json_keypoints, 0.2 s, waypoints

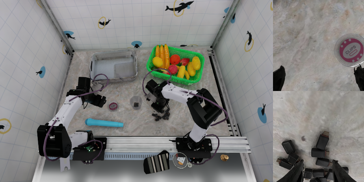R 213 -118 41, -1 -1 -100, 77 -63 -1, 37. L 255 264 98, 37 -17 -91, -41 -91 0, 92. Camera -176 -29 971, 48 5 -87, 2 -100 -5
{"right": {"points": [214.6, -117.1, 161.2, 190.8, -100.2, 41.4, 234.9, -136.3, 41.1]}, "left": {"points": [211.3, 284.0, 208.2, 232.8, 213.0, 98.6, 278.1, 315.0, 98.2]}}

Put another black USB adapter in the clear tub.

{"right": {"points": [215.9, -118.6, 163.3, 193.0, -100.8, 43.3, 237.9, -137.5, 43.3]}, "left": {"points": [211.4, 284.0, 208.3, 232.8, 212.9, 98.7, 278.3, 315.2, 98.3]}}
